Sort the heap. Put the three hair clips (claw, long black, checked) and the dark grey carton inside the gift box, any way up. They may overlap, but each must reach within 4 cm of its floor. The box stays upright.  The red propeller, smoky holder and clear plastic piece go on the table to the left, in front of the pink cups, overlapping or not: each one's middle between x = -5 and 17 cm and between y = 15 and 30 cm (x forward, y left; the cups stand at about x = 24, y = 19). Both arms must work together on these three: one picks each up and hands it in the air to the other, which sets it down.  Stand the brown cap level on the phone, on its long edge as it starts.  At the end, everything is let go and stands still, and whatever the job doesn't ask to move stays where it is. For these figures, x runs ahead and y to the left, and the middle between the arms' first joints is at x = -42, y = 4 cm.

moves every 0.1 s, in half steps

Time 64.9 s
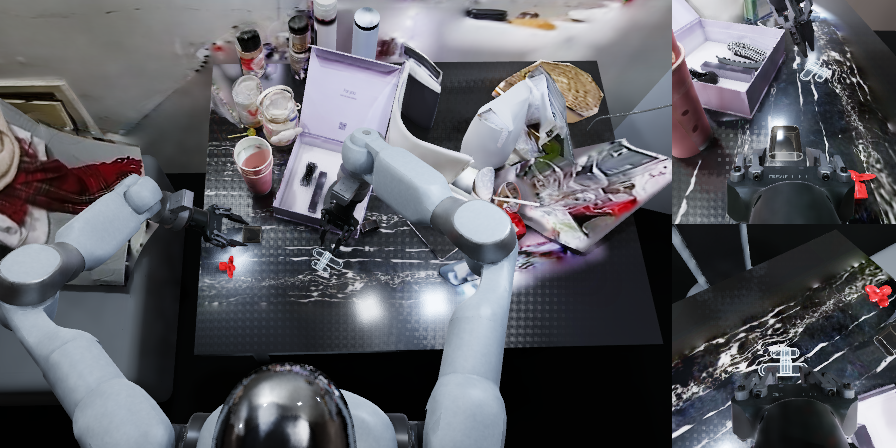C569 R497839358473587458415498552030e566736326 L447848371571571500500501400058e372737304

L500502500500498500505
L498502498
R504502499
R504502499 L497502496
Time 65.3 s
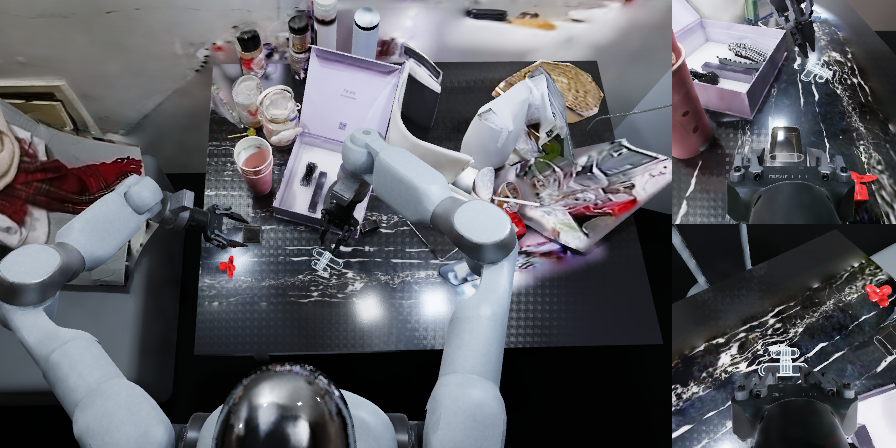C569 R497839358473587458415499552030e566737326 L447848371571571501500501400061e372737304

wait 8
R497518492
R493538483498502498500
R495550481
R496550489
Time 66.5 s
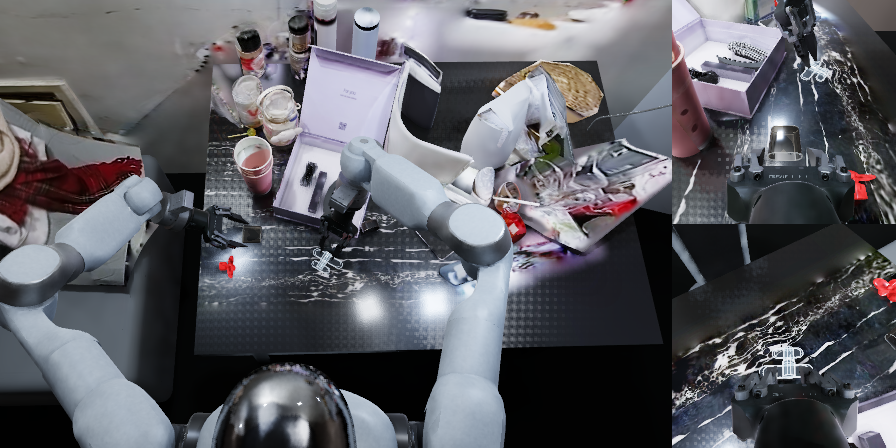C569 R497846356473586457415500553030e565740325 L447848371571571501501501400061e371738304

R497528496500500500470
R498510498500500500470
R496500501500500502481
R496500503500500502485
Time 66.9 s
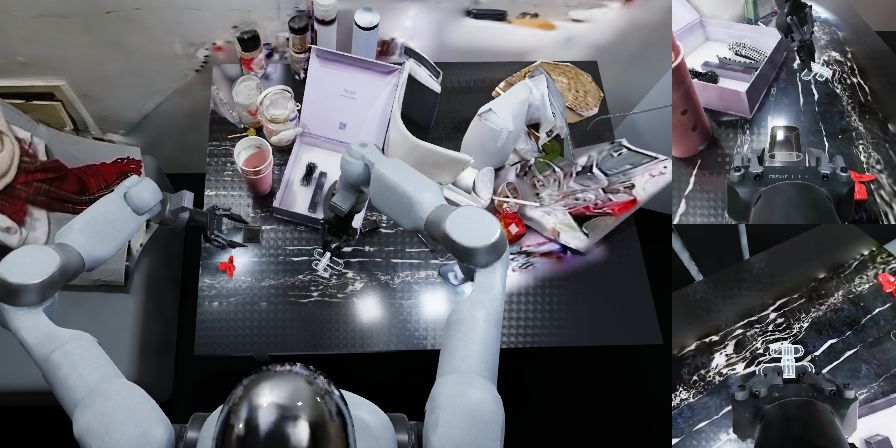C569 R497849356473586457415500553016e564741325 L447848371571571501501501400061e371737304

R498500502500500500485
R498500500500500500485
R496478499 L498476500
R496456499 L494454501
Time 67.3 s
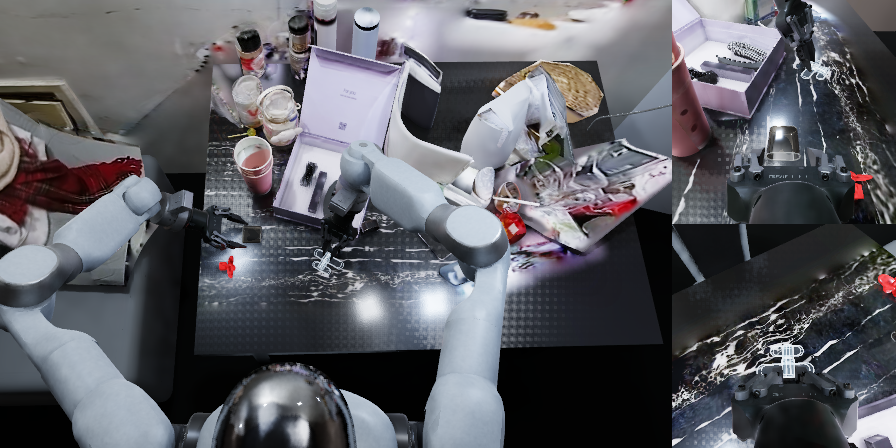C569 R497847355473586457415500553016e565740325 L446846371570571501501500400061e370736303

R496444503 L494440503
R496444503e513454506 L498440502
R496466501e505466505 L504464499
R500488502 L504486501
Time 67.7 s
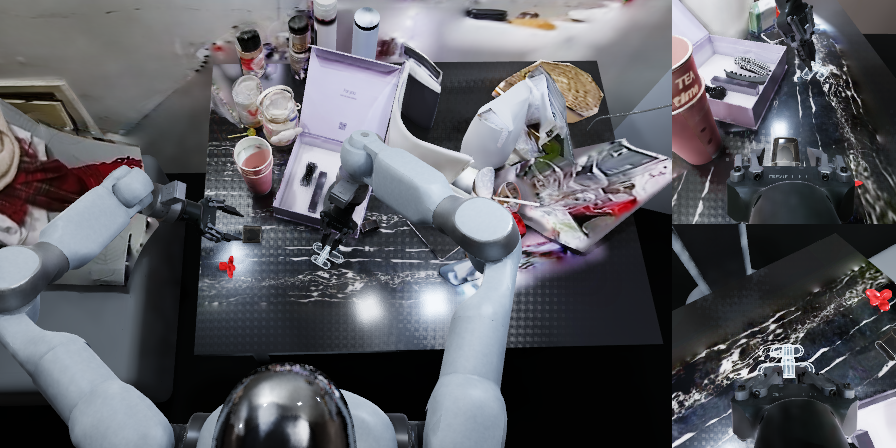C569 R497838356473586458415499553016e567734326 L445837371571571501501501400061e367732301

L504498497
hold
hold
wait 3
R496498499500508500490 L509498492500502500475
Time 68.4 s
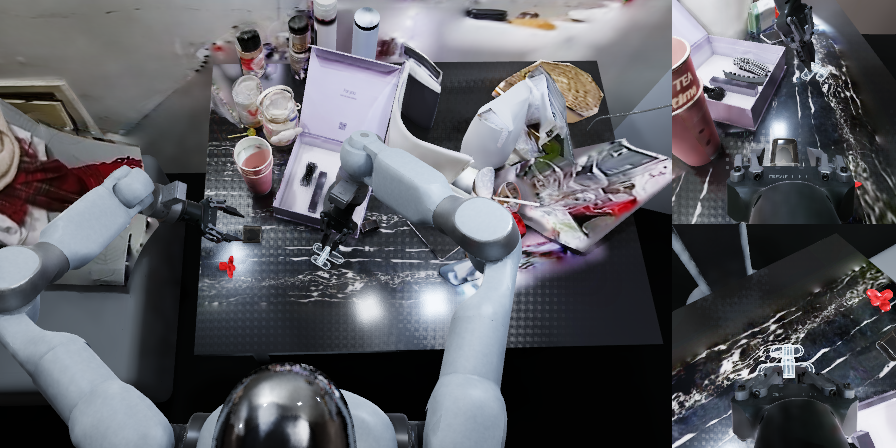C569 R496838356473586458416500554016e568734326 L446837371571571501501501400058e367731301

R493496495500516500490 L518494487500502500475
R490492492500526502490 L530490476500500500482
R486490490500534502490 L539486469500500500495
R486488488498538502490 L550484461
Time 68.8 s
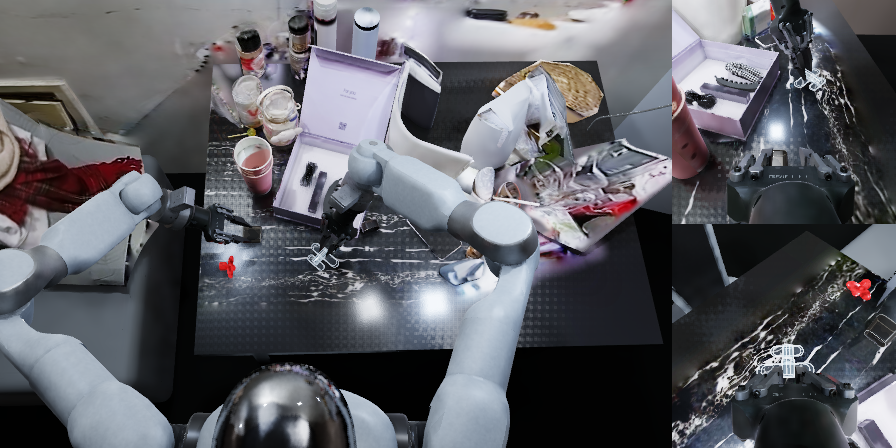C569 R494838354464586465429499571016e575732323 L452835366570571501501500400037e365730299

R483488487499536504490 L554482460
R483488487499536504490 L553482458
R483488485498536502490 L551482456
R483488485498536502490 L553482456
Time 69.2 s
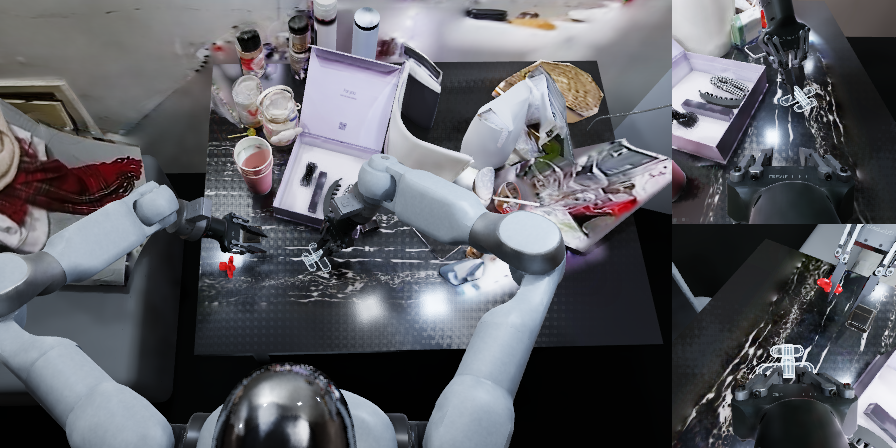C569 R491836353454586476452499588016e585732319 L462832358570571501501500400037e364729297

R483488483498536502490 L553482456e492506487
R483490483498536502490 L552484458e494510489
R483490483499532504490 L546484463
R487492486500520502490 L530488476
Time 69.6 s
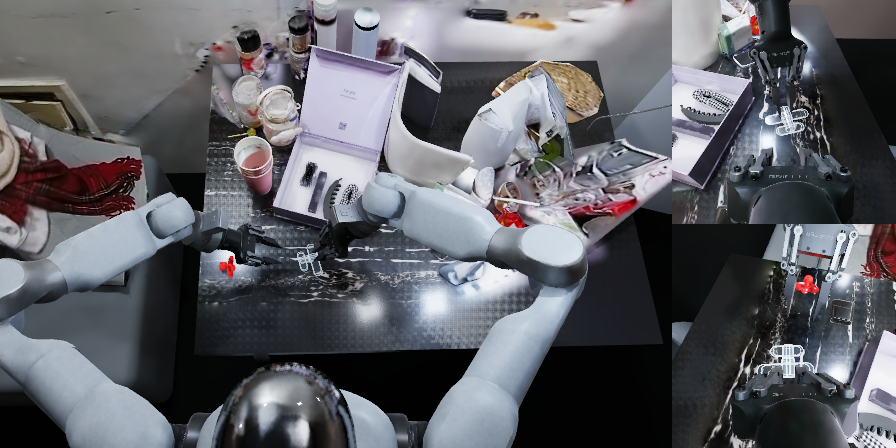C569 R489834351449585488475499597016e593733313 L471829351570571500500500400037e363729296

R488494488500524502490 L525494483
R484490489498530502490 L524500488
R491494485498520502490 L520500488
R490494490500514502490 L517506493
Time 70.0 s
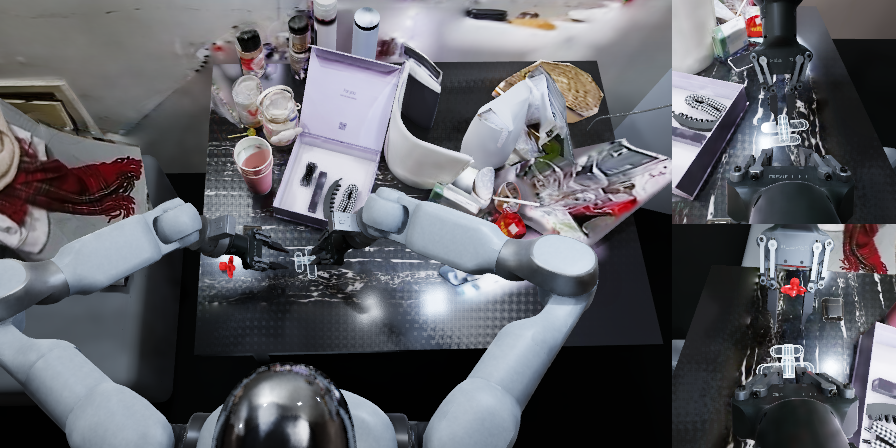C569 R487833349447584497492499600016e597735310 L474829348570571500500501400037e363730296

R491496494498516502490 L514510500
R488496492498514502490 L514510500
R493498495500508502490e502488502 L509506503
R491496497e495480509 L507508503
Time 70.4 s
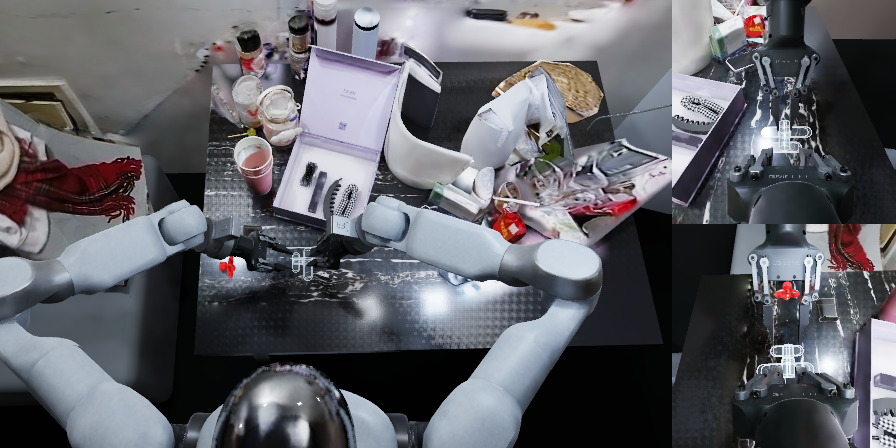C569 R485833348445584501501499600016e598735309 L477831348571571500500500400037e364731297

R494498501 L507510503
R486496500 L511512502
R488498500 L509510503
R492498499 L504506501500500500463
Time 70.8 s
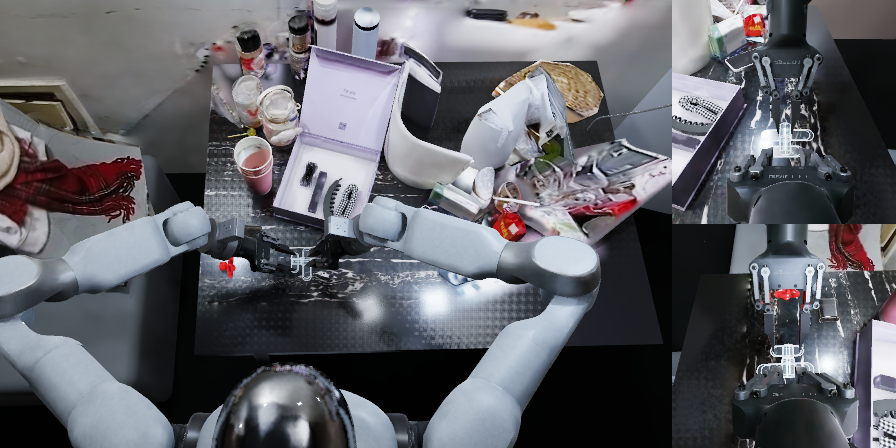C569 R484833348446584501500499600016e597734310 L478832348571571500500501400032e365732298

R494496499e493488507 L500504502500500500463
R494496499e495488507 L498504502500500500475
R496496503 L498504500500500500486
R496496501 L498504500500500500486
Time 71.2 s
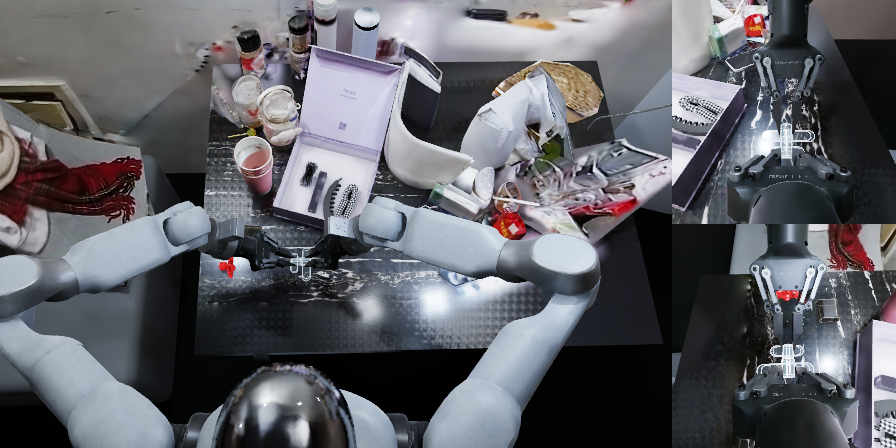C569 R484833348446584501501499600016e597733310 L478832348571571500500501400015e365732298

R496496501 L498502500500500500486
R494496501
R494496501
R496496501
R496496501
R494496501
R494496503
R496496501
R496496501
R496496501
R496496501
R496496501
R496496501
R496496501
R496496501
R496498501
R496498501500500500515
R498498500500500500515
R498498500500500500512
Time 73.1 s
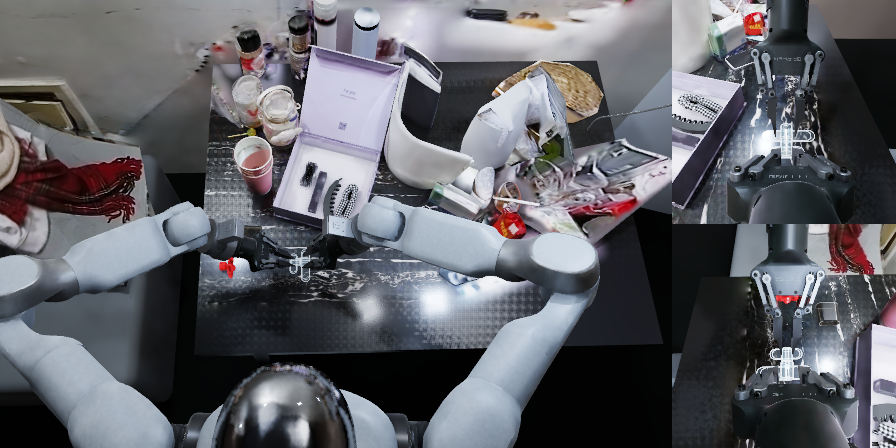C569 R483832348445584501500499600028e597732311 L478833348571571500500500400015e365732298

R504504501 L504498501
R504504499 L504496501
R504504499
R504504499
R527496501 L482500503
R551488503 L464502504
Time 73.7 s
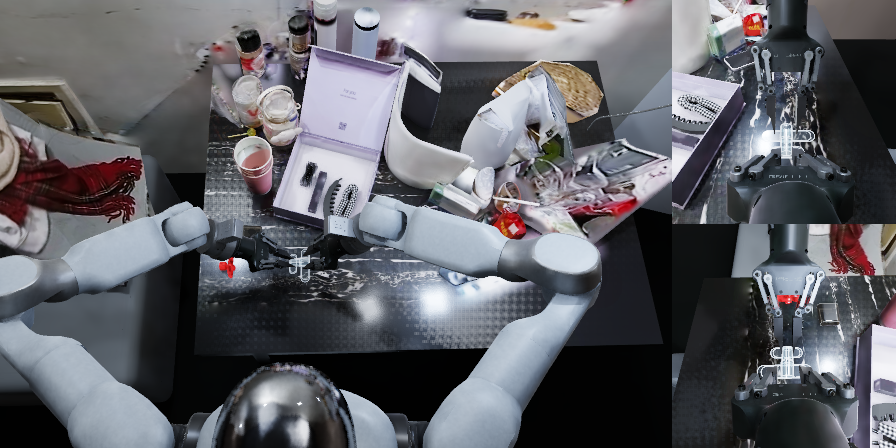C569 R483831348445584500499499600029e597732310 L478833348571570500499500400015e365732298

R569492522501496494508 L442508506
R571500534500492488508 L436510505
R562502540502494487506 L442508506
R561506544504492487500 L442510506
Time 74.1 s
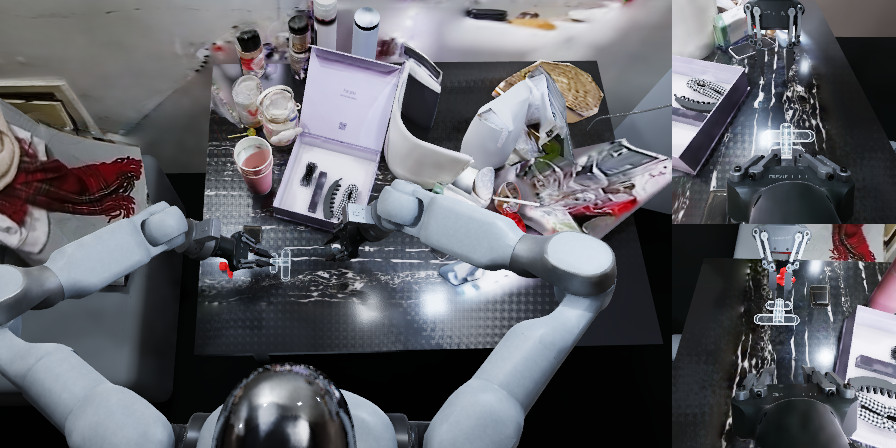C569 R497829354450587498494498600037e600726309 L465835349571571500499501400015e361731293

R563510546501488486500e485470517 L440510505
R557510549501492486500e481472518 L440512505
R560508552503492485500 L454516504e488512480
R563510548501490484500 L464522502e494516487
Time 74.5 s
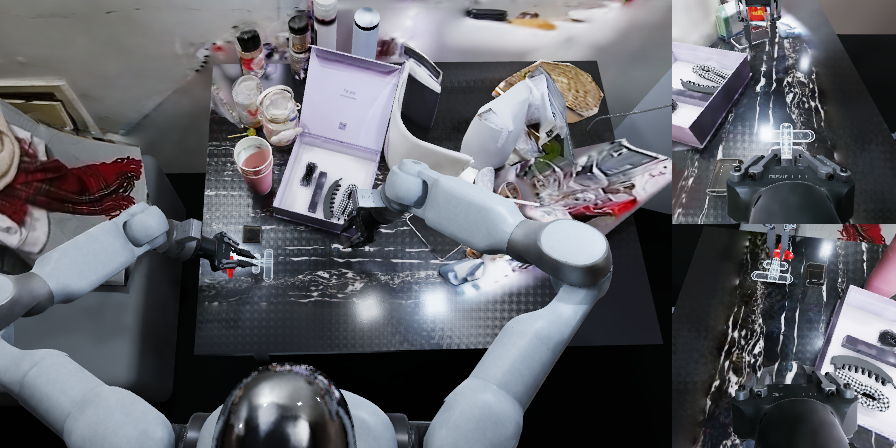C569 R508830362459591495485498599037e596721312 L454838349571571500499500400015e359731289

R559508548501490486500 L472520503
R555508547504492487500 L478520504
R554508541502492487500 L486522500
R547508534500494488500 L489522498
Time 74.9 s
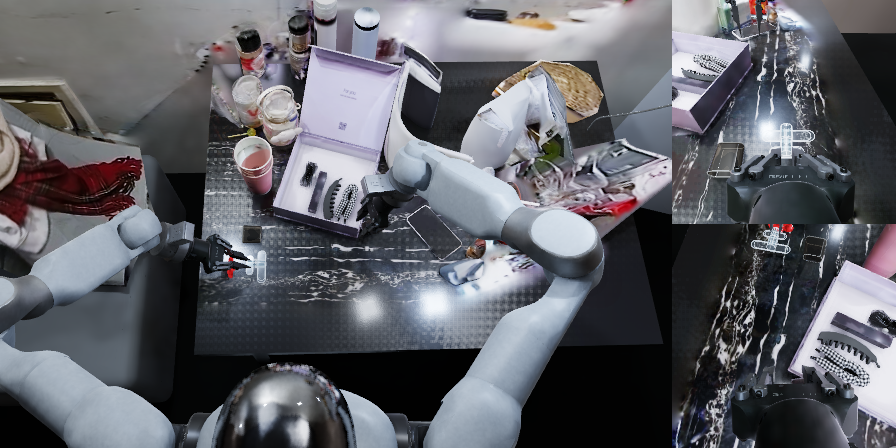C569 R517831370467594494477499597037e593719315 L450842349571571500500500400015e359733289

R538506532502496489500 L494516501
R528506519501496494500 L496510503
R523506514501498496500 L498512502
R523506514501498494500 L498514500
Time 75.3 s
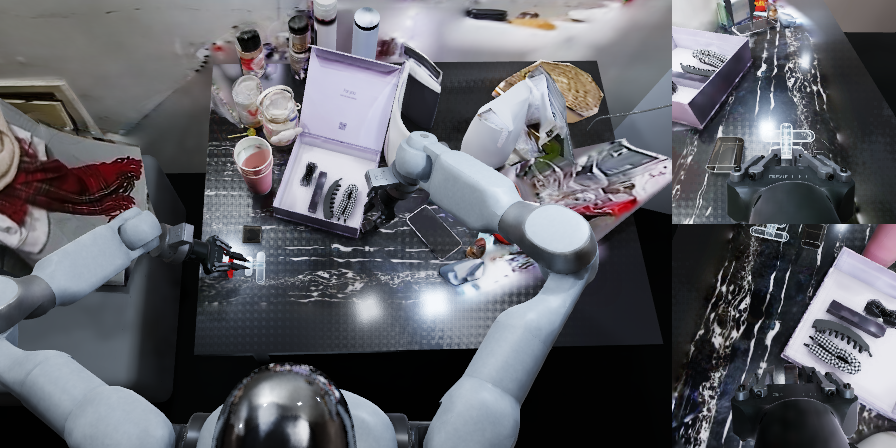C569 R522832374471595494474498597037e591718316 L450844350571571500500500400015e359734289

R521506513 L498514500
R519504513499498496500 L498510500
R520506511 L500508500
R518506511501498496500 L500510500
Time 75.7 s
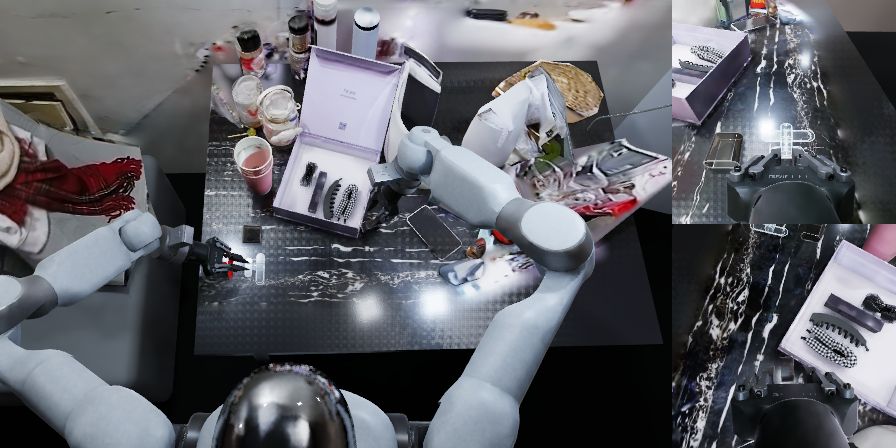C569 R524832377473596493472499596037e589718317 L449847350571571500500500400015e360735290

R520506509 L500512500
R513504506499500496500 L500506502
R511504504 L500502502500500500516
R506504501 L500500502500500500516
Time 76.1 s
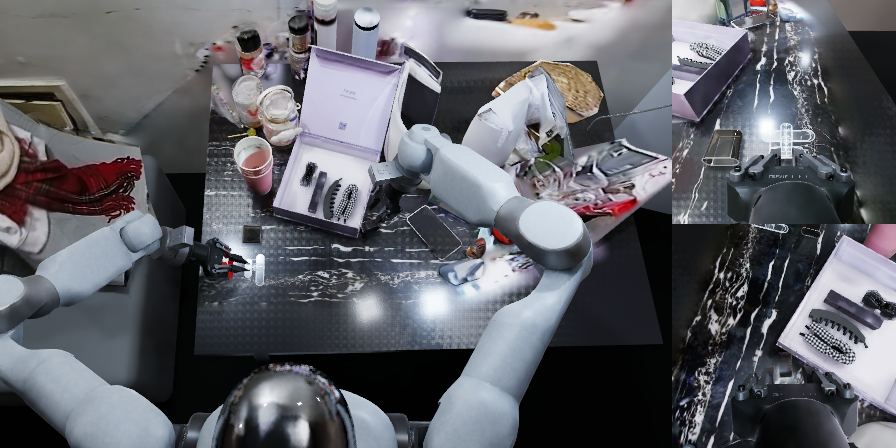C569 R525832377474596493471499596037e589718318 L449848350571571500500500400021e360736290

R508504501 L502498500500500500514
R508504501 L502498500500500500505
R508504501
R508504501
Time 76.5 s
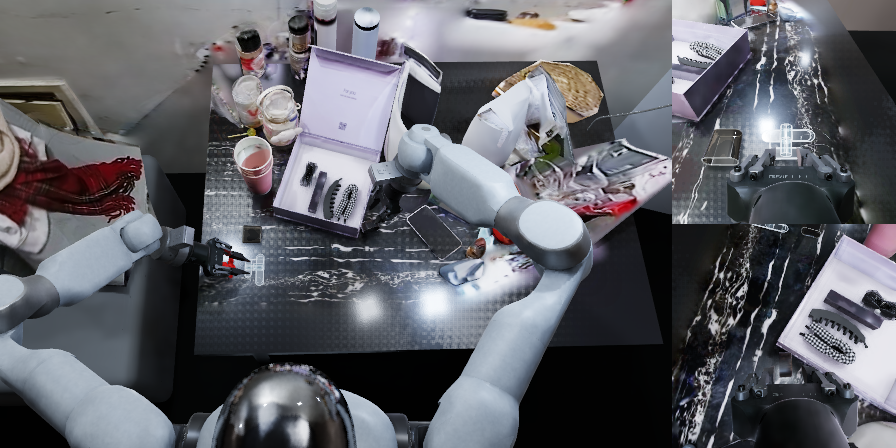C569 R526832377474596493471499596037e589718318 L449848350570571500500500400029e360736290

R508504501
R506504499
R504502499
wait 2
R497524496
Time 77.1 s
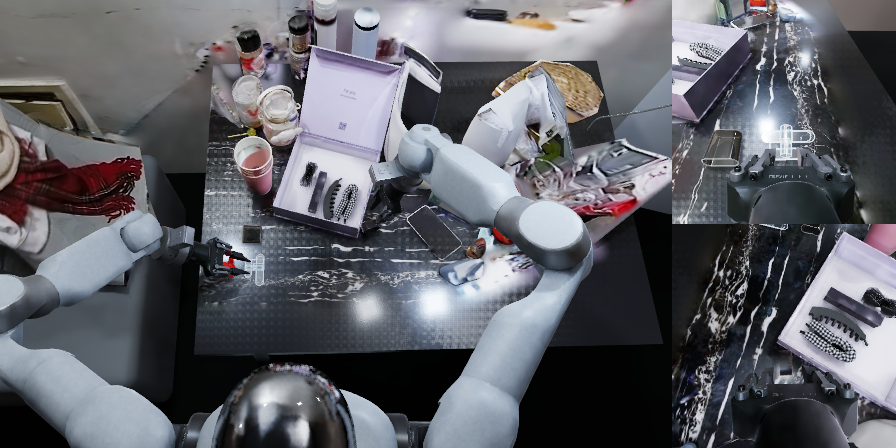C569 R526833378475597494472499596037e588718318 L449848350571571500500500400029e360736290

R493546495
R492558491
R497554494
R500550498
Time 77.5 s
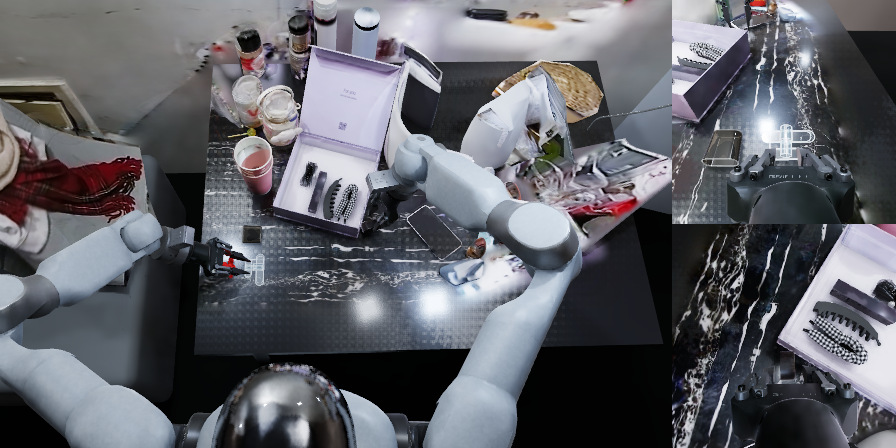C569 R525841377475597493472499596037e586723319 L449848350571571500500500400029e360736290

R500550498
R500532498500500500462
R500512498500500500462
R498500500500498500474
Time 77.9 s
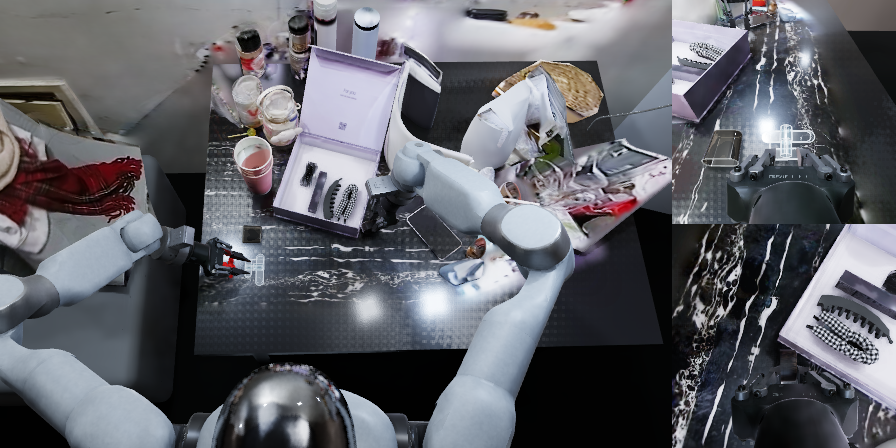C569 R526847377475597493472499596021e585726320 L449848350571571500500500400029e360735290

R498500500500498500479
R498500500500500500479
R500500500500500500479
R500488500 L494482501
R500476500 L490464500
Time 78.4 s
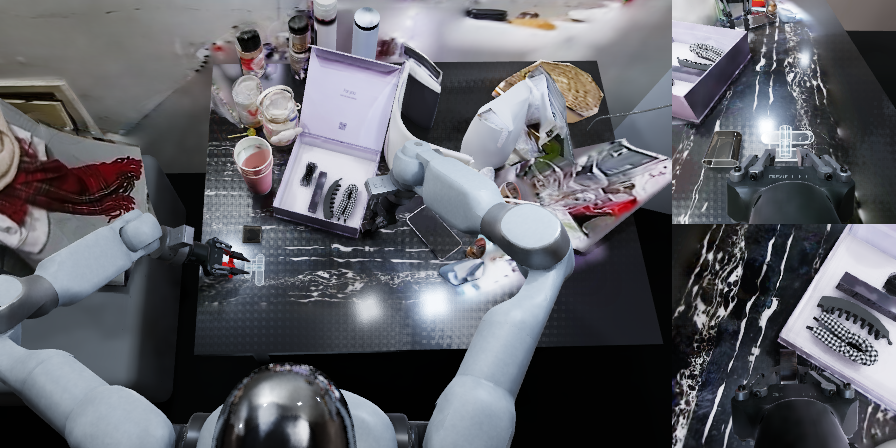C569 R525847377475597493471500596021e585726320 L449847349570571500500500400029e360735290

R498462502 L484440501
R498456502 L484426501
R496458501 L488432502
R496464501 L492446499
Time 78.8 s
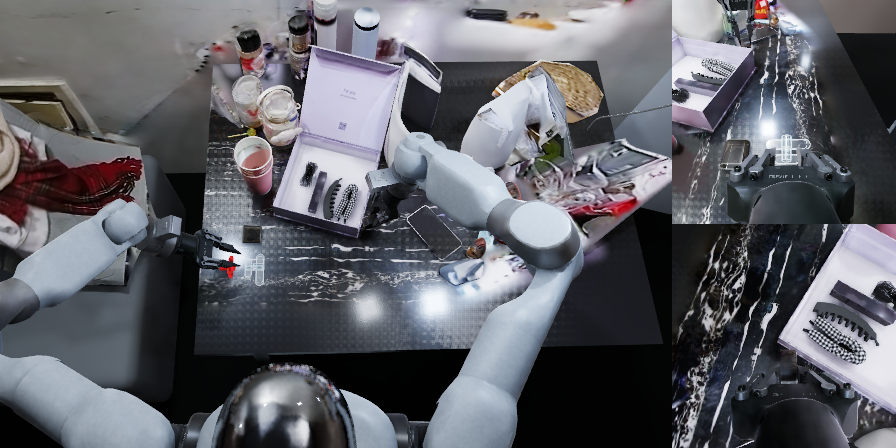C569 R526839377476597493471500596021e587721319 L445833350570571500500500400029e356729285

R498480498e511498494 L495472497
R498492500e507506495 L500488500
hold
R499502496
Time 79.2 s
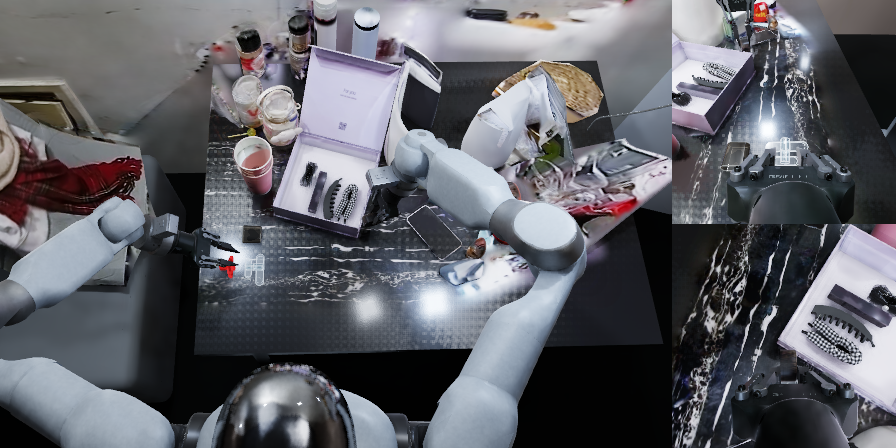C569 R525837377475597493471499596021e588721318 L444831350570571500500500400029e355728283

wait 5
R522502496500506500490
R546502494500512500490
R568502492500516500490
R572502491500518500490
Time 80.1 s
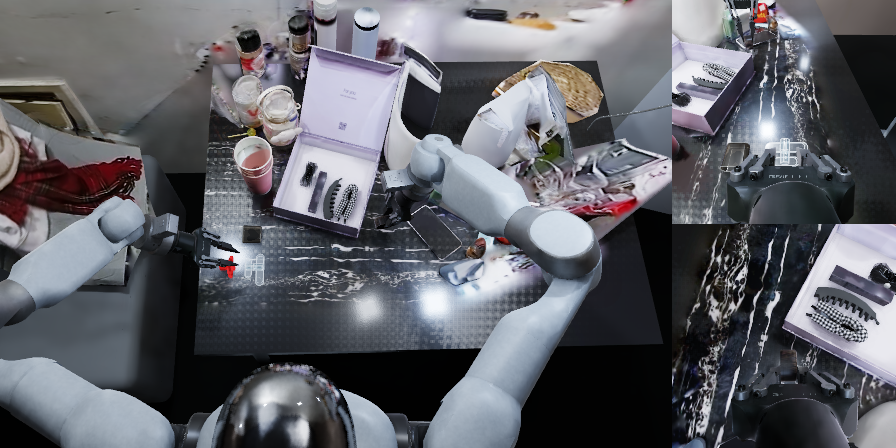C569 R535837375475597495479500598021e594721314 L445831350571571500500500400029e355728283

R566500492500518500490
R566498492500516502490
R568498492500518502490
R568500494500518500490
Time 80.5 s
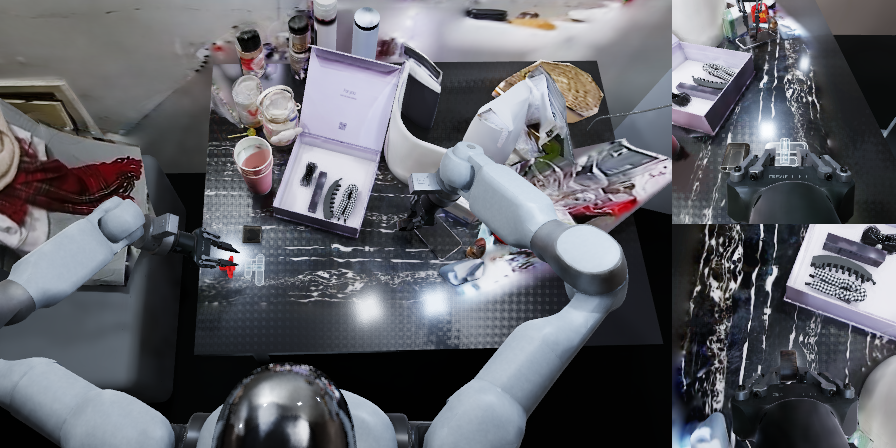C569 R549838374474597498492500600021e603720307 L445831350571571500500500400029e355728283

R568500492500516500490
R568500492502516500490e539508458
R568500494502518500490e537508459
R534500496500510502490
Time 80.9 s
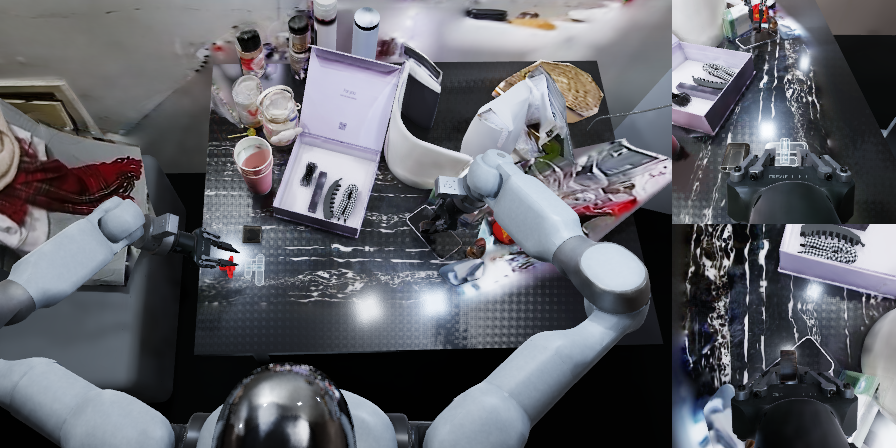C569 R562838372475597502503499600021e609721299 L445831350571571500500500400029e355728283

R526504495500508502490
R528508497500510502490
R536512496500510500490
R522516498
